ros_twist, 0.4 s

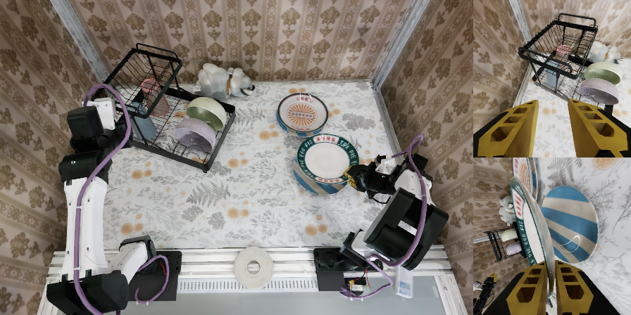R 248 -332 101, 55 57 -61, -44 -42 -79, 7. L 311 357 304, 81 13 -57, 15 -99 -1, 40. Camera -162 8 948, 50 2 -87, -1 -100 -3

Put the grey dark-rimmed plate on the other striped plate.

right_twist: {linear: {x: 0.027, y: 0.017, z: -0.084}, angular: {x: -0.03, y: 0.09, z: -0.06}}
right_gripper: {position: 0.000}
left_twist: {linear: {x: 0.000, y: 0.000, z: -0.001}, angular: {x: 0.00, y: 0.00, z: 0.00}}
left_gripper: {position: 0.040}
